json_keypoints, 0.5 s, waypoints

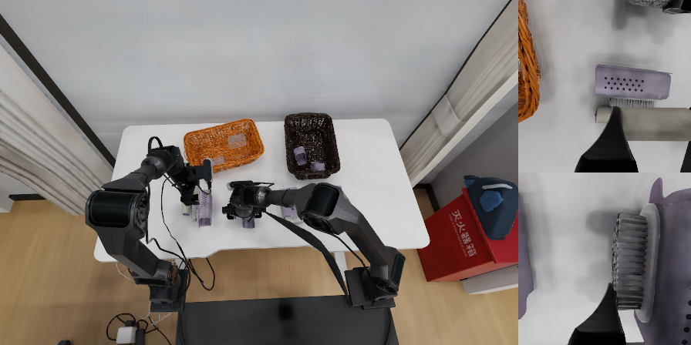R 231 82 55, 13 -1 -99, 2 -100 1, 66. L 268 242 153, -2 -18 -98, -99 -14 5, 62. Camera -148 47 1014, 50 -2 -87, -1 -100 1
{"right": {"points": [216.1, 83.2, 173.8, 230.3, 124.8, 54.2, 232.3, 39.2, 55.4]}, "left": {"points": [271.1, 263.8, 270.6, 227.8, 236.6, 154.6, 308.5, 248.1, 150.5]}}

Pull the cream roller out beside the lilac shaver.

{"right": {"points": [214.8, 84.0, 153.4, 231.3, 104.1, 34.1, 232.4, 59.4, 35.1]}, "left": {"points": [260.1, 271.2, 267.9, 237.1, 253.8, 149.7, 277.9, 255.1, 148.6]}}
